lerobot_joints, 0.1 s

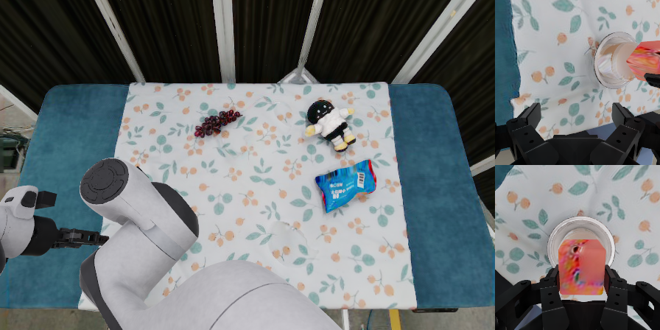R joints 46 17 6 -119 -2 136 -42, 362 208 154, 0 1 -100, 76 -65 -1, 47. L joints 4 -20 31 -160 -16 130 -6, 303 368 161, 3 -42 -91, 8 -91 42, 85. Camera 253 5 865, 36 2 -93, 7 -100 0
{"right_j1.pos": 45.6, "right_j2.pos": 16.7, "right_j3.pos": 6.0, "right_j4.pos": -119.3, "right_j5.pos": -2.1, "right_j6.pos": 135.8, "right_j7.pos": -41.7, "right_grip.pos": 56, "left_j1.pos": 3.9, "left_j2.pos": -19.6, "left_j3.pos": 30.8, "left_j4.pos": -159.5, "left_j5.pos": -15.5, "left_j6.pos": 129.6, "left_j7.pos": -6.3, "left_grip.pos": 100}

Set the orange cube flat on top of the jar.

{"right_j1.pos": 45.9, "right_j2.pos": 17.8, "right_j3.pos": 6.0, "right_j4.pos": -120.8, "right_j5.pos": -2.2, "right_j6.pos": 138.3, "right_j7.pos": -41.3, "right_grip.pos": 8, "left_j1.pos": 3.9, "left_j2.pos": -19.6, "left_j3.pos": 30.8, "left_j4.pos": -159.5, "left_j5.pos": -15.5, "left_j6.pos": 129.6, "left_j7.pos": -6.4, "left_grip.pos": 100}
